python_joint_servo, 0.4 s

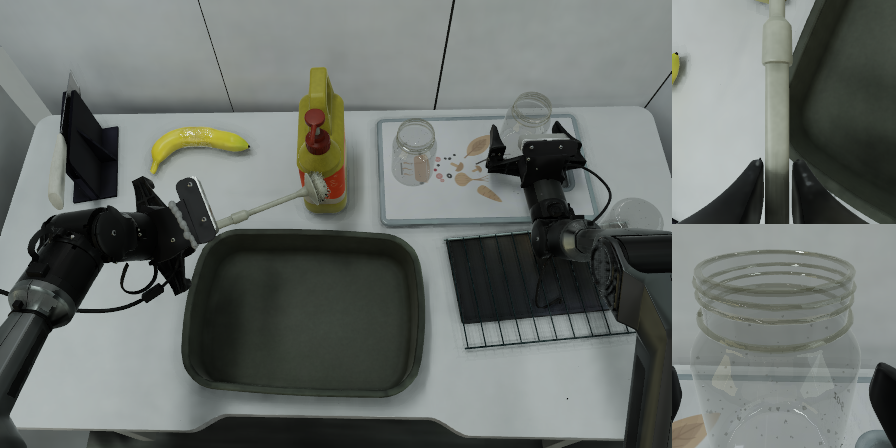R joints 5 139 -72 1 -54 -2, 589 -268 66, 99 5 -15, 6 -100 2, 98. L joints -3 80 -54 -14 42 74, 334 247 175, 44 -18 -88, -85 -39 -35, 15. Camera -5 0 869, 46 6 -89, 3 -100 -5
right.servo_j([0.082, 2.424, -1.250, 0.010, -0.946, -0.038])
right.gripper.move(0.098)
left.servo_j([-0.059, 1.403, -0.950, -0.247, 0.724, 1.287])
left.gripper.move(0.015)

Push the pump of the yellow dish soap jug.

right.servo_j([0.108, 2.165, -1.038, 0.015, -0.868, -0.039])
right.gripper.move(0.059)
left.gripper.move(0.000)
